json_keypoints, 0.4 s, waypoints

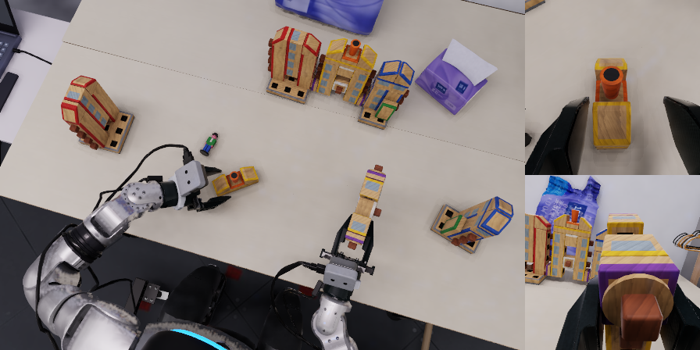R 319 -124 160, 97 9 21, 5 -98 19, 31. L 296 147 68, 61 -62 -50, -71 -71 2, 54. Camera 137 -22 857, 26 12 -96, 43 -90 0
{"right": {"points": [201.9, -135.2, 134.8, 317.4, -99.1, 155.2, 319.9, -149.5, 165.1]}, "left": {"points": [223.6, 221.2, 127.2, 270.1, 120.6, 68.1, 322.7, 173.0, 67.0]}}

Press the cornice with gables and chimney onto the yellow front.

{"right": {"points": [201.9, -134.9, 134.6, 318.2, -114.3, 158.2, 319.2, -133.9, 162.0]}, "left": {"points": [224.2, 227.7, 129.0, 272.8, 128.5, 68.9, 325.0, 182.6, 68.9]}}
